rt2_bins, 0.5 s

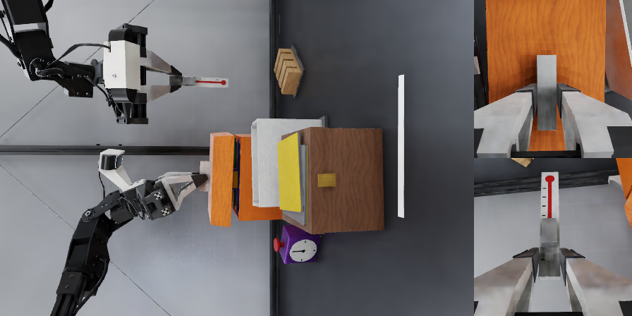R 276 -121 240, 50 -5 -87, 11 99 1, 16. L 317 51 188, -9 -39 -92, -99 13 4, 14. Camera -297 11 227, 98 1 -17, -17 0 -98

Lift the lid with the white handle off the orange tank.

0 128 128 128 128 128 128 255 90 158 132 128 127 134 255
